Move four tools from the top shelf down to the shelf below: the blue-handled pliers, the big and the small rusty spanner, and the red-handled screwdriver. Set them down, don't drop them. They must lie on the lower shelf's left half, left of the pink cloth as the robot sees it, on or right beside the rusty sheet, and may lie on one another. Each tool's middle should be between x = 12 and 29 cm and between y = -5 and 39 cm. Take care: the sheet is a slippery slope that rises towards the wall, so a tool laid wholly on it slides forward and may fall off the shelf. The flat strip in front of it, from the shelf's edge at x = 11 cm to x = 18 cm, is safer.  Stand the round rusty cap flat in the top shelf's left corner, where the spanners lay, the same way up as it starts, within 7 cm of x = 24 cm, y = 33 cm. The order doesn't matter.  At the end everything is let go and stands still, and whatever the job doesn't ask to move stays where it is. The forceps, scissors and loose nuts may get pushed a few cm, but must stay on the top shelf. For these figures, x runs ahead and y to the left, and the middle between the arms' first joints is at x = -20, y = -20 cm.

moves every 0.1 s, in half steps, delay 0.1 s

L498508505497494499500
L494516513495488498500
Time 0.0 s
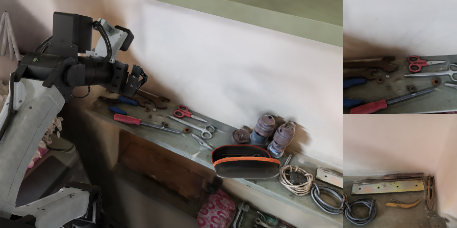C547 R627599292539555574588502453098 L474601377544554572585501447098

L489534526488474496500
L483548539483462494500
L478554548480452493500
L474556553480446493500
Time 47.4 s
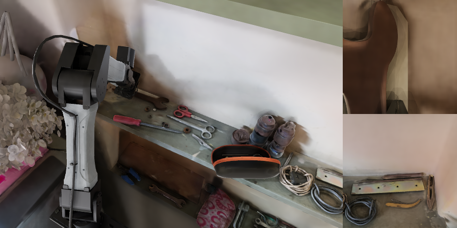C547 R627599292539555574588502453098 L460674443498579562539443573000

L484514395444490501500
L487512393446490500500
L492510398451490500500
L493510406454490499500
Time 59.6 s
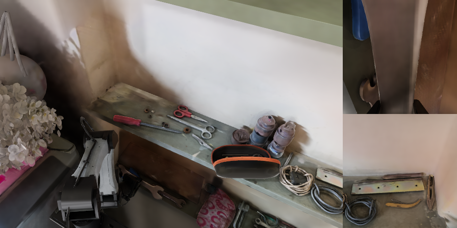C547 R627599292539555574588502453098 L466770393551559563535419548023

L517512506501502491490
L519508503501502493490
L515504505503502492490
L512502504504502494490
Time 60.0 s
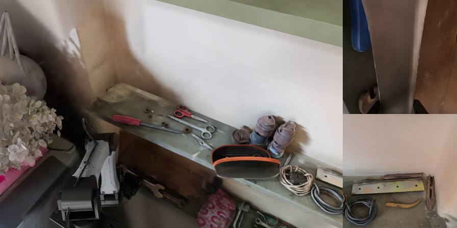C547 R627599292539555574588502453098 L467773396552559562534419549023

L510506503502500495490
L511508500499500498490
L510508498
L511504496
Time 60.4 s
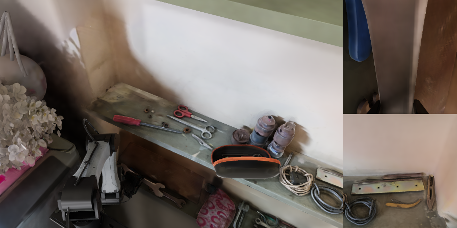C547 R627599292539555574588502453098 L467775398552560561534420549023

L507500495
L506496493
L508496493
L508494493505500496490
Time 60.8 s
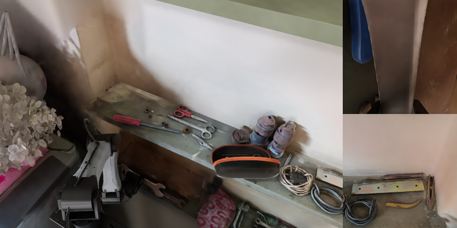C547 R627599292539555574588502453098 L467776398551561560534421551023

L508494493505502496490
L507492495505502496490
L505490502507502497490
L504488505507502497490
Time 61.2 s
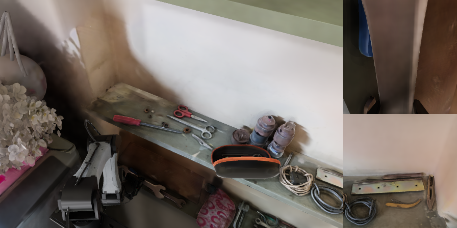C547 R627599292539555574588502453098 L468776397551561560534421551023

L504490505
L504494500
L504498499
L503500497
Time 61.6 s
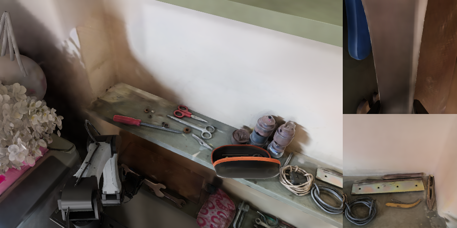C547 R627599292539555574588502453098 L468775398552559562533419548023

L501502497
hold
hold
hold
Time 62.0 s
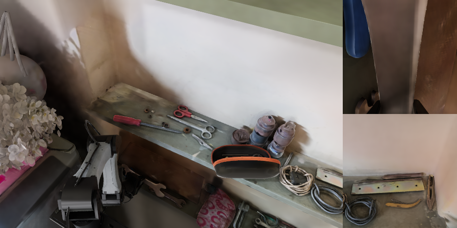C547 R627599292539555574588502453098 L468775397553558562533419548023

hold
L500510500494500502490
L501518502491498504490
L501522502489498504490
L499524503490498506490
L496522501490498508490
L494520500490496508490
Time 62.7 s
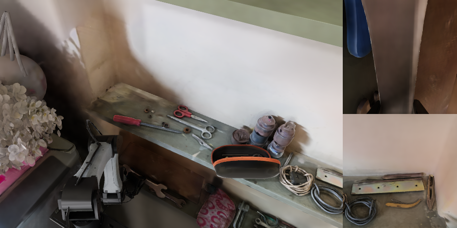C547 R627599292539555574588502453098 L469777398553560559534420550023

L494516500492496507514
L492512501496496506512
L491508506498496505511
L491508504498496505500
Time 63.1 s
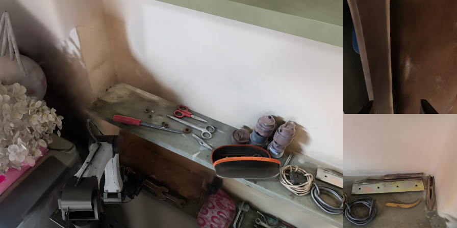C547 R627599292539555574588502453098 L470777398553561559535421551034

L492512497493496505500
L491514493491496506500
L490500491498496501500
L491484488504498499500
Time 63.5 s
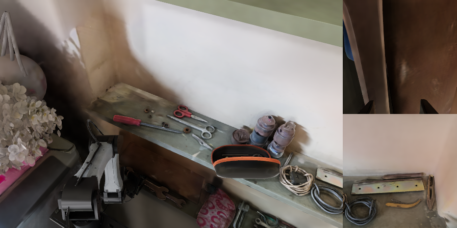C547 R627599292539555574588502453098 L469777398552561559535421551034

L489460466507498495500
L490440448508500493500
L488432442506502493500
L491428456505502496500
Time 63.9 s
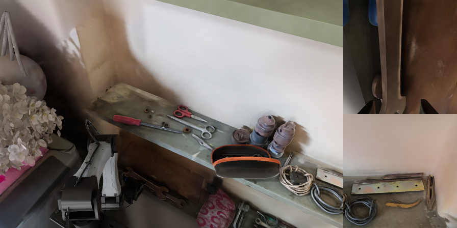C547 R627599292539555574588502453098 L468774388553563558533423554034

L494424464504506499500
L496422463501506502500
L494408453493506503500
L493394440486506503500
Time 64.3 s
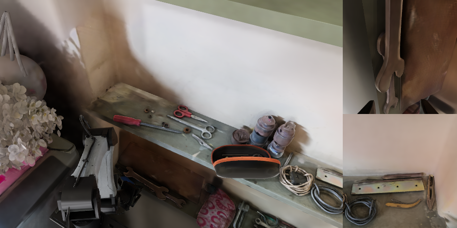C547 R627599292539555574588502453098 L467764378553566554532426559034

L492374454484506504500
L493362471484504504500
L491358495484504504500
L490360506483500505500
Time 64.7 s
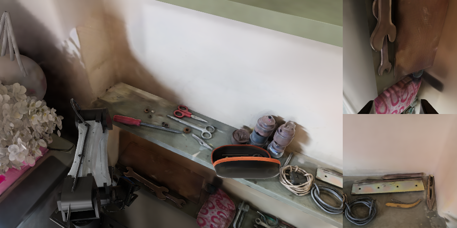C547 R627599292539555574588502453098 L467743370553572545534433566034

L485366510481498507500
L484374504477494507500
L483380490473492507496
L484386476468492506500
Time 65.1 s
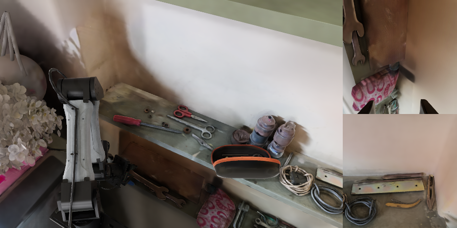C547 R627599292539555574588502453098 L465717378551573546536433565033

L486388460465490505500
L487392445461488505500
L490394437458486504500
L494396431454484503500
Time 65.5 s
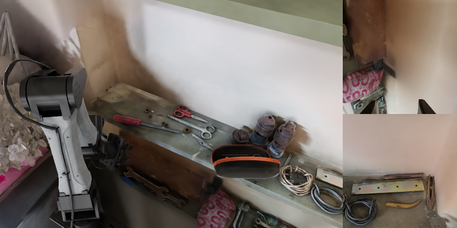C547 R627599292539555574588502453098 L463692381546575548536435567031

L502400452454482503500
L509398473455482505500
L518414497457482504495
L519428516460482507495
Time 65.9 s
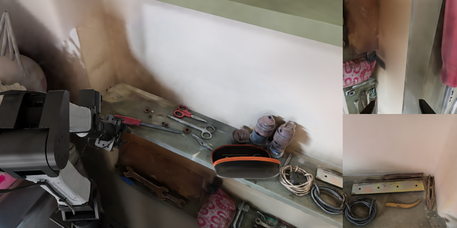C547 R627599292539555574588502453098 L464670383542579545533441574030

L519450525464482508500
L516466530471482507500
L509486516474484506500
L502496506481486506500
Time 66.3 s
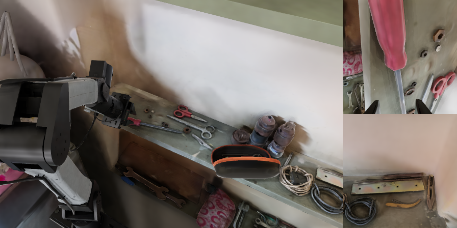C547 R627599292539555574588502453098 L469659390539584538530449581027

L498498501485488506500
L499498503489492504500
L497496503493494503500
L496498501494496502500
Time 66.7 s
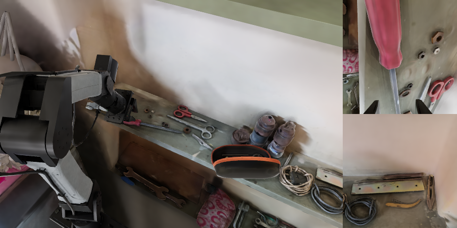C547 R627599292539555574588502453098 L470658392536586535528454584027

L495500498494496502500
L495500498494496502500
L496500500496496501500
L496500500
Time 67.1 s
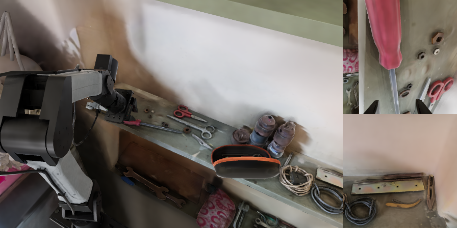C547 R627599292539555574588502453098 L469658392536587535527455585027

hold
hold
hold
hold
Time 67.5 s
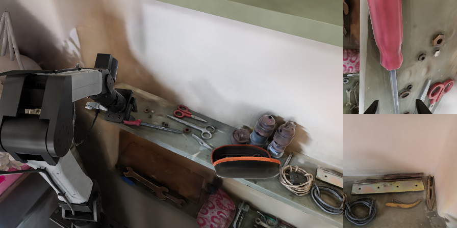C547 R627599292539555574588502453098 L469658392535587534526456586027

hold
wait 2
L511512506
L522524513500498500500
L530536516500496500495
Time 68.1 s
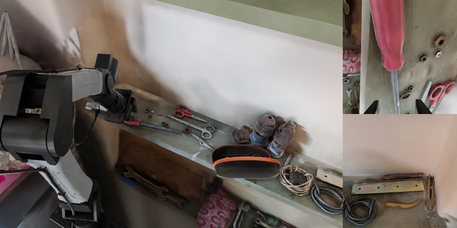C547 R627599292539555574588502453098 L470659392534588533526457586027

L530540516503496501495
L523540514504494500500
L517544510503494501500
L514544507
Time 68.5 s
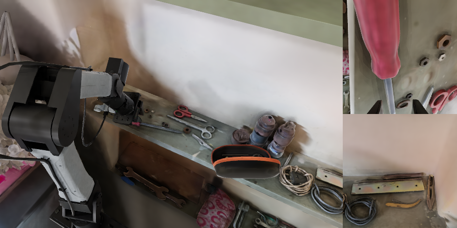C547 R627599292539555574588502453098 L474664394534588533526457587022

L511542506
L507536501
L504532499
L503526497
